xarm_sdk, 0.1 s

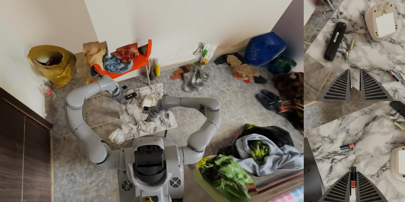R 400 3 62, 8 33 -94, 97 -25 0, 12. L 536 186 117, 12 -12 -99, -70 -71 0, 24. Camera -164 -7 1408, 48 -3 -87, -6 -100 -1
right.set_servo_cartesian([399.5, 3.3, 61.9, -179.9, -20.1, 75.4])
right.set_gripper_position(82)
left.set_servo_cartesian([535.8, 185.6, 117.5, 180.0, -9.5, -44.8])
left.set_gripper_position(169)

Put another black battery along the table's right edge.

right.set_servo_cartesian([421.0, -11.5, 70.8, -180.0, -20.1, 72.0])
right.set_gripper_position(0)
left.set_servo_cartesian([535.9, 185.6, 117.5, 180.0, -9.6, -44.7])
left.set_gripper_position(185)
